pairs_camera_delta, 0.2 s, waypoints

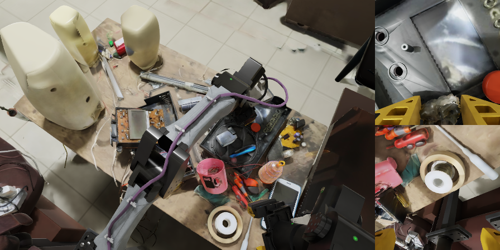R 157 233 542, -33 24 91, 20 96 -18, 72. L 182 -39 786, 37 21 90, 45 81 -37, 32. Camera 757, 0 -43 -90

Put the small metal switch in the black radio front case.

R: position x=+0 y=+0 z=+0 rotation rx=+0.0 ry=+0.0 rz=+0.0 grip=+1 | L: position x=+0 y=+0 z=+0 rotation rx=+0.0 ry=+0.0 rz=-0.1 grip=+15
